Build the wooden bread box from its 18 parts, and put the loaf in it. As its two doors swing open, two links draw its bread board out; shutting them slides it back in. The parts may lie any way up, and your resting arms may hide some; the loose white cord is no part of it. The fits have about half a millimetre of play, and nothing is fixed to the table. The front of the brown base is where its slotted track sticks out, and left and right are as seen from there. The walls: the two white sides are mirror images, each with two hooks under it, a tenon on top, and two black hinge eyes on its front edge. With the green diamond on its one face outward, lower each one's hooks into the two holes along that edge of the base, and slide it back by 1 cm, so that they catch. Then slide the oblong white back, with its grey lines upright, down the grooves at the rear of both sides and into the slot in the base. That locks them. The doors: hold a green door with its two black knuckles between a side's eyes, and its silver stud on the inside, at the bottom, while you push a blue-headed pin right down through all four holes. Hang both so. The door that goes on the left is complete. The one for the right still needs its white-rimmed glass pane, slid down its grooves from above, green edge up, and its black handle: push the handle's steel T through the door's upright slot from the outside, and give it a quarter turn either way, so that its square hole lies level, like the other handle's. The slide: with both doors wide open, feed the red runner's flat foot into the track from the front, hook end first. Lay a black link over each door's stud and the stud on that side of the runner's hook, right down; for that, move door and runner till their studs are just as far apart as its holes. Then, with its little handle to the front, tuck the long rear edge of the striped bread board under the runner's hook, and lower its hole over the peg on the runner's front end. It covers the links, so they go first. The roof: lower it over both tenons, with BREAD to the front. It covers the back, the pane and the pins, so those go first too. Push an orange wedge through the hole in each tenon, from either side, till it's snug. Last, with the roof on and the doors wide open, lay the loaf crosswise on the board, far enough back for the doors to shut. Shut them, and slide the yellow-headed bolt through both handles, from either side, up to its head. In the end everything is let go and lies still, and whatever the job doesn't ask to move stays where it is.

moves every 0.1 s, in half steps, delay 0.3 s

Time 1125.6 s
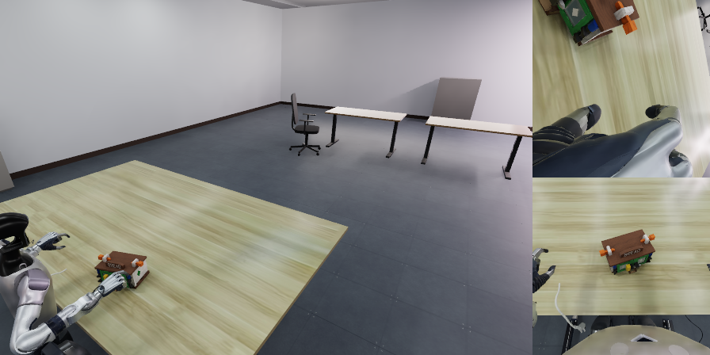C524 R354726482516562577553429546040e312720408 L249725549561561551521426564040e199688505

hold
hold
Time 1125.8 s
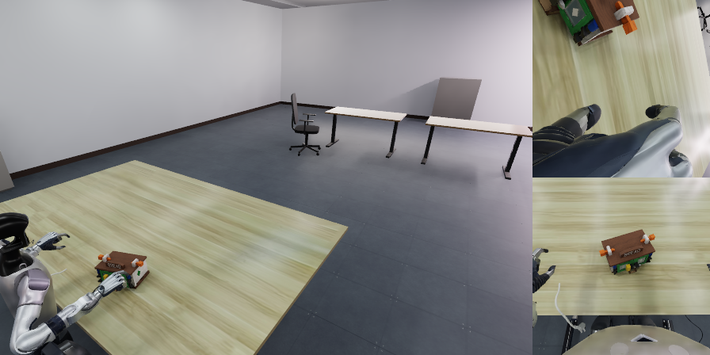C524 R354726482516562577553429546040e312720408 L249725549561561551521426564040e199688505

done
